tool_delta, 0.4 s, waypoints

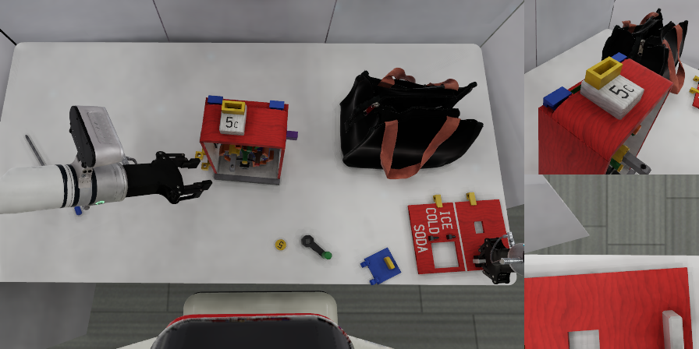R 461 839 30, 0 100 2, 7 2 -100, 10. L -114 634 167, 72 64 25, 48 -21 -85, 42. Camera 866, 0 97 25, 100 0 0

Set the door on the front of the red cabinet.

R500500505500500500490 L500500500500500500501
